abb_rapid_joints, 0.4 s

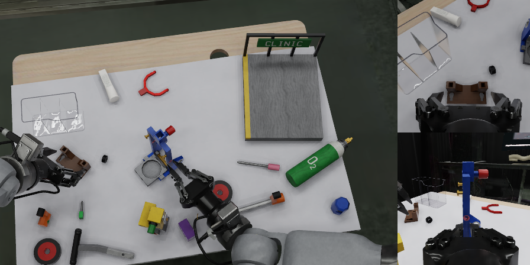R joints -27 51 -59 103 47 9 40, 486 41 67, 82 51 -26, 52 -85 0, 12. L joints -46 -42 124 -89 -93 8 12, 533 279 33, 36 -34 -87, -68 -73 0, 87. Camera 107 29 1270, 35 -5 -94, -14 -99 0
T_ROB_R: MoveAbsJ [-27.2,50.5,-58.8,102.5,47.0,9.4,39.7], vmax, fine, tool0;
T_ROB_R: g_MoveTo 12.0;
T_ROB_L: MoveAbsJ [-46.5,-41.6,124.5,-89.2,-92.8,7.8,11.6], vmax, fine, tool0;
T_ROB_L: g_MoveTo 87.3;

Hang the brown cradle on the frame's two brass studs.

T_ROB_R: g_MoveTo 0.0;
T_ROB_L: MoveAbsJ [-43.7,-43.6,123.3,-87.0,-93.7,7.2,11.4], vmax, fine, tool0;
T_ROB_L: g_MoveTo 87.8;
